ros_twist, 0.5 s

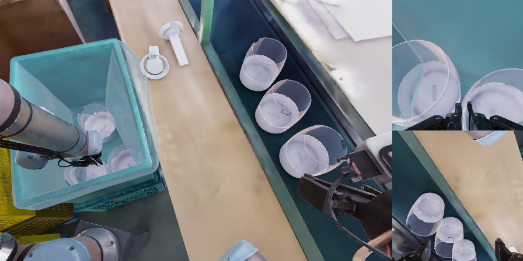R 256 -193 415, 48 -1 -88, -2 100 -2, 88. L 293 438 -144, -16 -38 -91, -80 59 -11, 9. Camera 150 31 740, 41 3 -91, 22 -97 6

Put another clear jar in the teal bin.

right_twist: {linear: {x: 0.000, y: 0.000, z: 0.000}, angular: {x: 0.00, y: 0.00, z: 0.00}}
right_gripper: {position: 0.088}
left_twist: {linear: {x: 0.001, y: -0.001, z: -0.009}, angular: {x: 0.00, y: 0.00, z: 0.00}}
left_gripper: {position: 0.000}
